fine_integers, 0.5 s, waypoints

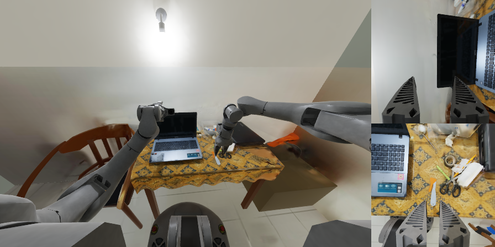R 403 -214 77, 11 0 -99, 13 -99 1, 42. L 579 191 322, 93 8 -37, -37 -3 -93, 120. Base. Camera -119 24 621, 87 -1 -50, -1 -100 0
40345,-21417,7694,31265,1977,1795,4154,57909,19135,32240,-15302,14061,-9524,11972,0,0,0

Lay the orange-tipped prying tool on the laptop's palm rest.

40342,-21777,6821,31342,1323,237,4112,57403,20133,32190,-15330,14035,-9535,11918,-14,-1,3
